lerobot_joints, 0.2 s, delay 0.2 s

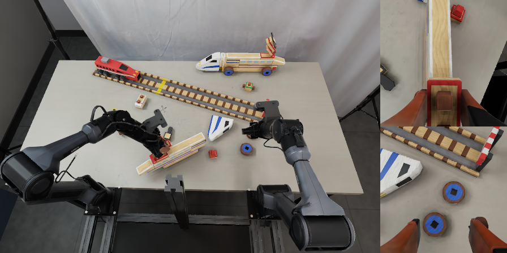R joints -5 57 -36 5 46 -6, 228 -276 171, 50 5 -87, 11 -99 0, 51. L joints -37 74 -42 -35 48 45, 167 69 146, 5 -53 -85, -86 -45 24, 31. Camera -192 -49 903, 50 3 -86, 3 -100 -2
{"right_j1.pos": -5.0, "right_j2.pos": 56.9, "right_j3.pos": -35.5, "right_j4.pos": 4.7, "right_j5.pos": 45.8, "right_j6.pos": -6.5, "right_grip.pos": 51, "left_j1.pos": -36.6, "left_j2.pos": 73.8, "left_j3.pos": -42.4, "left_j4.pos": -35.4, "left_j5.pos": 48.1, "left_j6.pos": 44.8, "left_grip.pos": 31}

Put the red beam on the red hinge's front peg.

{"right_j1.pos": -5.0, "right_j2.pos": 56.9, "right_j3.pos": -35.5, "right_j4.pos": 4.7, "right_j5.pos": 45.8, "right_j6.pos": -6.5, "right_grip.pos": 51, "left_j1.pos": -38.5, "left_j2.pos": 74.5, "left_j3.pos": -42.7, "left_j4.pos": -35.3, "left_j5.pos": 46.7, "left_j6.pos": 43.2, "left_grip.pos": 18}
